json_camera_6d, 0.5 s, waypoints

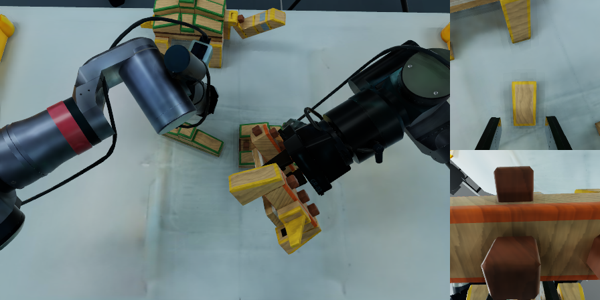R 75 48 443, -81 54 23, 58 68 44, 31. L -65 -119 626, 14 -12 98, 93 34 -10, 47. Camera 623, 1 -29 -96
{"right": {"position": [0.075, 0.048, 0.443], "rotation": [-0.084, -0.494, 0.865, 0.585, 0.679, 0.444], "gripper": 0.031}, "left": {"position": [-0.065, -0.119, 0.626], "rotation": [0.326, -0.932, -0.161, 0.934, 0.343, -0.095], "gripper": 0.047}}

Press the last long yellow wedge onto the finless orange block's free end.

{"right": {"position": [0.075, 0.048, 0.442], "rotation": [-0.084, -0.495, 0.865, 0.585, 0.678, 0.445], "gripper": 0.000}, "left": {"position": [-0.062, -0.113, 0.664], "rotation": [0.327, -0.932, -0.157, 0.934, 0.344, -0.095], "gripper": 0.048}}
